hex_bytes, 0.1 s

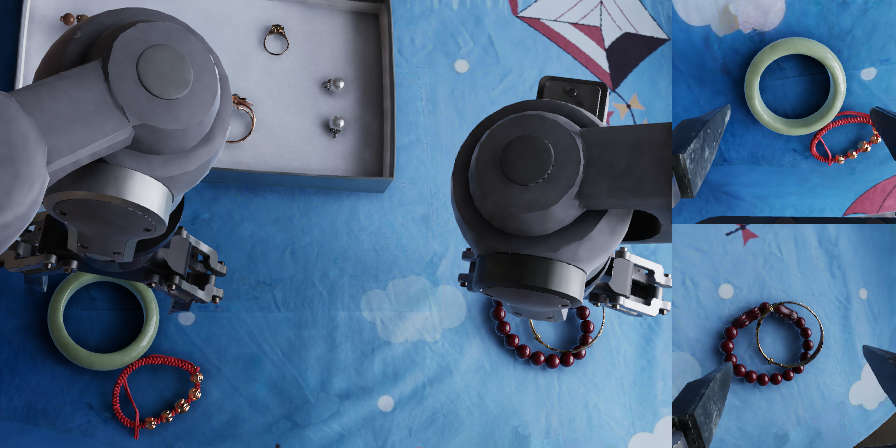R 356 796 266, 43 90 10, 89 -41 -21, 88. L 12 807 249, 0 100 0, 99 0 -11, 88. Camera 863, 20 91 36, 98 -21 0

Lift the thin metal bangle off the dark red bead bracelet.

7F57FB80E800800800000800800800800800800000
